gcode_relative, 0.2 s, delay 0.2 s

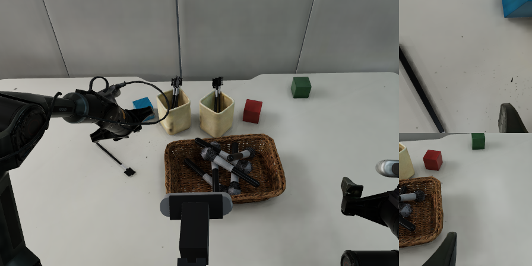R 108 -320 288, 86 -4 -51, -7 -100 -5, 101. L 419 165 102, 50 -12 -86, 28 -91 30, 26. Camera -240 -1 834, 66 -2 -75, -3 -100 0

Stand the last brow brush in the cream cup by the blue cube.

T2 G91 G1 X-9.6 Y7.9 Z-9.3 A1.5 B4.7 C5.0 S25.4
